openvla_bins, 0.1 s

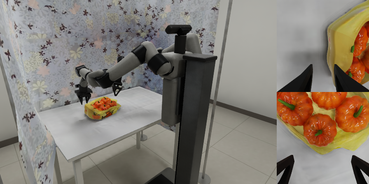R -179 4 1390, -22 93 29, -24 -34 91, 89. L -376 72 1255, -10 88 47, 80 -21 56, 33. Camera 616, 0 -94 -34

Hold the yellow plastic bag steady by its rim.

128 128 128 128 128 128 253 129 127 129 128 129 128 93
